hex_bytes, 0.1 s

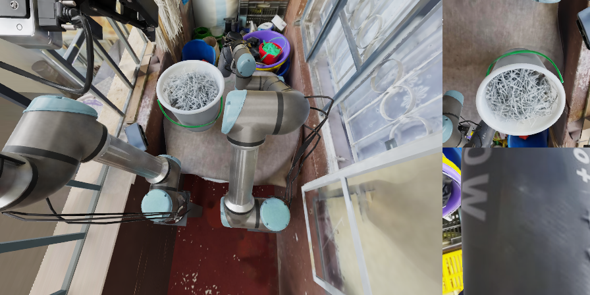R 49 606 860, -14 28 95, -95 -31 -5, 85. L -168 192 292, 1 88 47, -100 -2 6, 88. Camera 907, -3 93 38, 100 3 0

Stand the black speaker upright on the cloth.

89376A7778097CF77D7CC800800800800800800000
